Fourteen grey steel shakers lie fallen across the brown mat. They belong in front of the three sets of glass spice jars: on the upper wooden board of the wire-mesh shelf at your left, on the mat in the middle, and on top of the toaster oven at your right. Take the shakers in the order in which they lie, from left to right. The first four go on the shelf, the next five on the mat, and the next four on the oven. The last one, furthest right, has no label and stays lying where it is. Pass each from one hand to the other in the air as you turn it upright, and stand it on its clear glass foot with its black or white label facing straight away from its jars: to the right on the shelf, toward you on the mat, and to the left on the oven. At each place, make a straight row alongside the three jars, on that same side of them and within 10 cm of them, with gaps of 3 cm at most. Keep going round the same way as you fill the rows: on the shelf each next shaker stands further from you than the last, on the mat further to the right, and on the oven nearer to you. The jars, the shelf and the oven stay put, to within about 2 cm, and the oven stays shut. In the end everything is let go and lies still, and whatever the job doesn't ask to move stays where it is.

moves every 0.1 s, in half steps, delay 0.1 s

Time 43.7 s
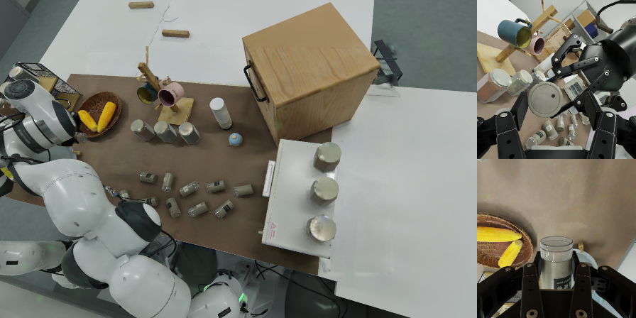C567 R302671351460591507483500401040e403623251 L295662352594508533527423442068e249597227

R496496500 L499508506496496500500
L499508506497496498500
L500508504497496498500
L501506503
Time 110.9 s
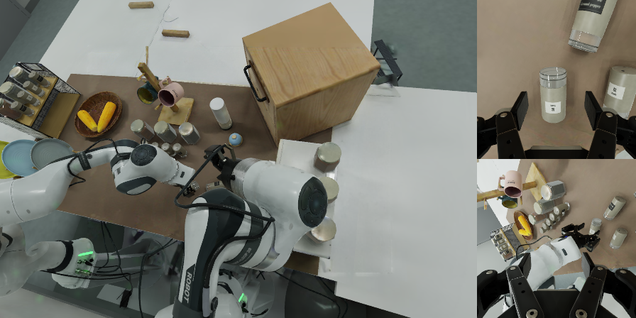C567 R455640301437565543532572438068e458609160 L407718309500600500544501410068e302616261

hold
hold
L497496501
L497498501
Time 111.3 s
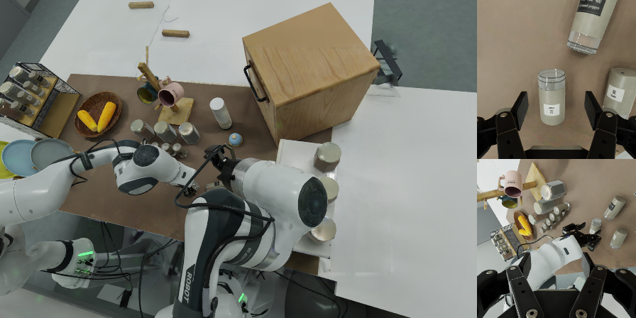C567 R454640301437565543532572438068e458609160 L408718309499600500544501410068e303617262

L497500501
L496500500
hold
hold
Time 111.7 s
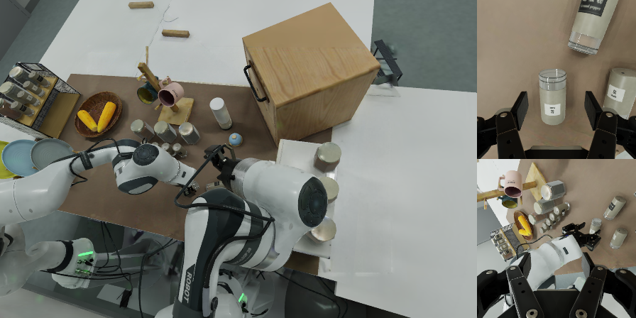C567 R454640301437565543532572438068e458609160 L407718309499600500544500410068e302617262

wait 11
R496504502 L498518503
R493508503 L496540507
R490510505 L498554508
R489512507 L502564508
R486512508 L509562508
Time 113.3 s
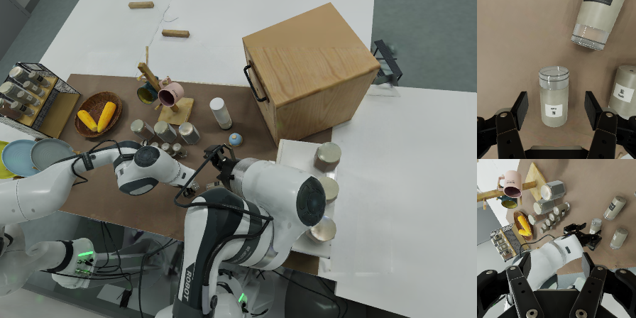C567 R454641301437565543532572438068e458609160 L405722309498600500545501410068e303617262

R486512508 L514558508
R486510508 L516546508
R486510508 L516536508
R486510508 L516524508500500496460
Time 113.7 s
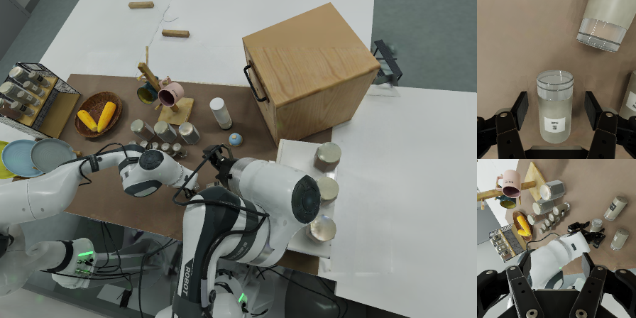C567 R452643302437565542532571438068e458609160 L405729309498600500545501411068e304619263

R485510510 L516518508500500496460
R485510510 L516514508500500496460
R484510511 L515512507500500496460
R484510511 L515486507500500496460
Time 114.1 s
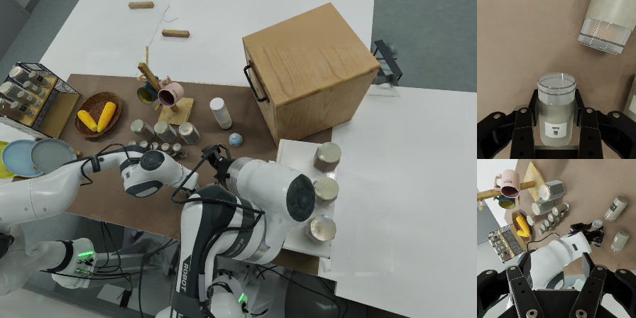C567 R451645303437566542533571438068e459609160 L405730309498600500545501411040e304619263

R484510511 L515460507500500496460
R484508511 L513432506499500497460
R484508511 L512406503
R483508513 L507394500496482495490
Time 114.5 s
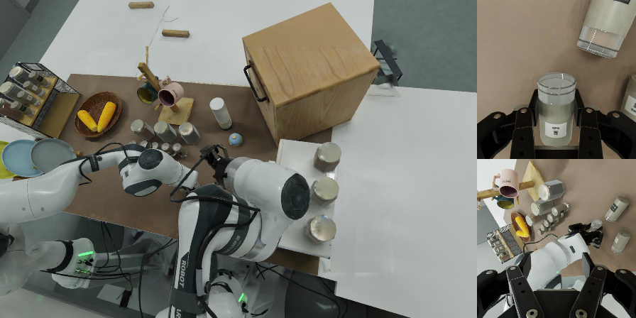C567 R449646304438566542533571438068e459609161 L406725310500600500545500411040e303618263

R483508513 L504392498491466492490
R482508515 L503398495483438485490
R482510515 L501402494475418483490
R483510516 L503406495469404481490
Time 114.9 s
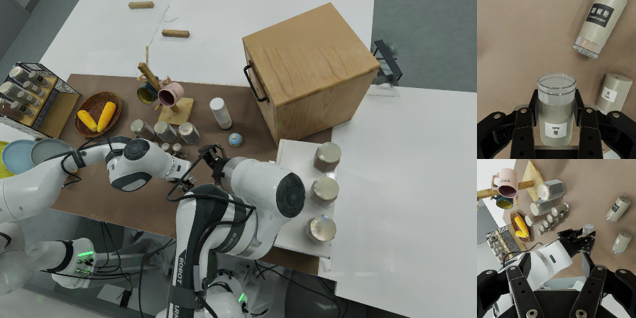C567 R448648305438566542533571438068e459608161 L408710310507600497564493423040e298614262

R483510516 L503408495464398483490
R483510516 L506410494460396485490
R483510516 L510410495456394487490
R483510516 L517410499452396490490
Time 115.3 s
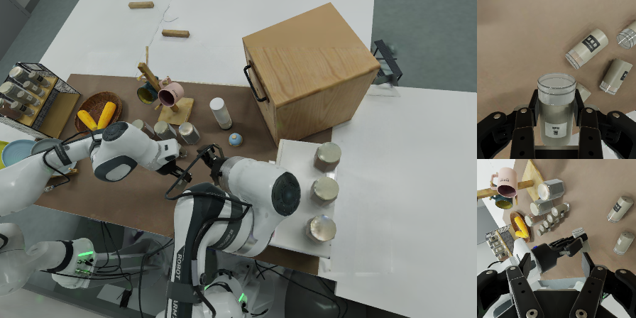C567 R446650306438566542533571438068e459608161 L410697311521597487591475467040e293610261

R483510516 L523412500449398492490
R485510517 L533412504445400495490
R485512517 L541414509441400497490
R485512517 L553416513436404498490
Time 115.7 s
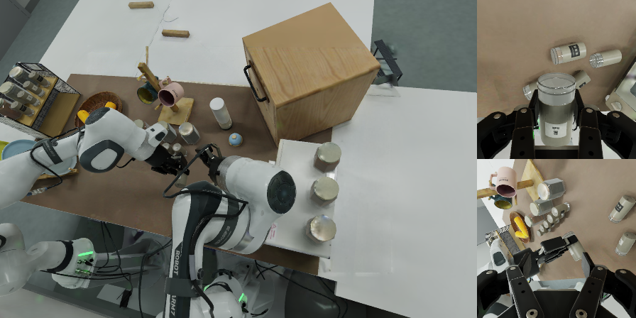C567 R444651307438566542533571438068e459608162 L413686312535591477593470522040e290609261

R485512517 L561420516432406501490
R483512516 L568426523432412503490
R486512515 L575432527434418505490
R483514516 L577440528446438505490
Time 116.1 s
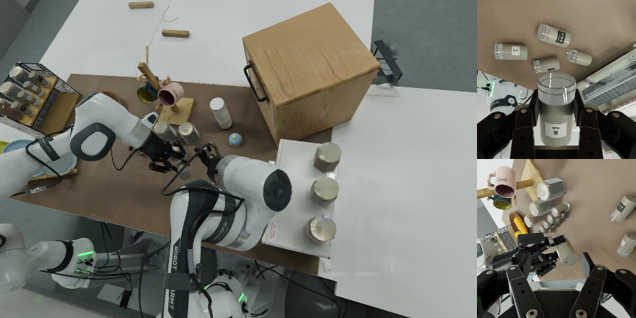C567 R443653308438566542533571438068e460607163 L418676314546583469575482564040e291610263

R482514517 L578444526456454504490
R474524524 L563460519473474502490
R465534530 L547474515483486501490
R458542535 L533486508490494501490
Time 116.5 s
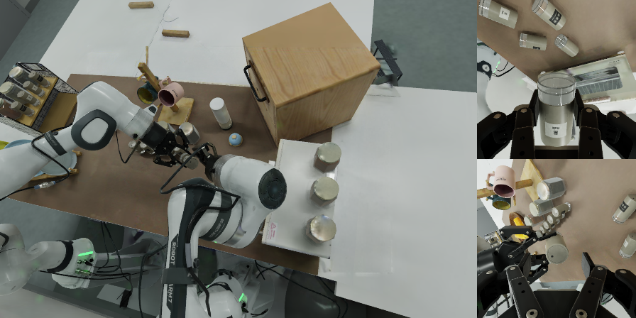C567 R439655310438566543532571437068e460607165 L425669317552578466557498582040e294613267

R457546537 L523490505493498500490
R469536528 L520490502494500499490
R483522520 L517490503
R497510512 L517492503
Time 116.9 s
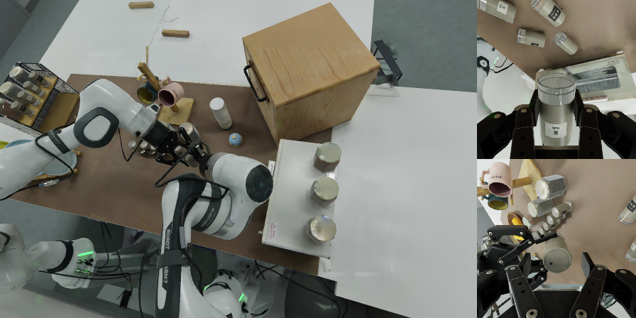C567 R434661314438566542532570437068e460605168 L427669317552577464557500582040e296615268

R502502508 L512494503
R502500508 L509496501
R502500508 L505498499
R503502507
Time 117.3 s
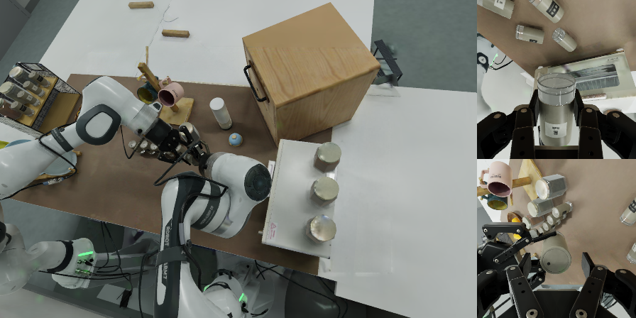C567 R433661314437565542532571437068e460605169 L428668318553576463557501582040e298617269

R504504505
R505504503 L498500496
R506502501 L497500498
hold
